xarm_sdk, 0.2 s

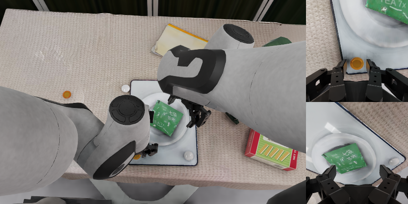R 336 -115 87, -23 26 -94, -76 -64 0, 85. L 218 13 34, -8 1 -100, -6 -100 0, 38. Camera 82 -50 825, 36 3 -93, 7 -100 0
right.set_servo_cartesian([336.3, -115.1, 87.1, 179.7, 20.3, -49.9])
right.set_gripper_position(846)
left.set_servo_cartesian([217.6, 13.3, 33.9, -180.0, 4.6, -3.6])
left.set_gripper_position(382)

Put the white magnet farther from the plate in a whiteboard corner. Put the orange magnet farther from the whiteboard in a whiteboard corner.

right.set_servo_cartesian([336.3, -115.2, 87.1, 179.8, 20.3, -49.9])
right.set_gripper_position(847)
left.set_servo_cartesian([217.7, 14.3, 40.6, -180.0, 4.7, -2.7])
left.set_gripper_position(456)
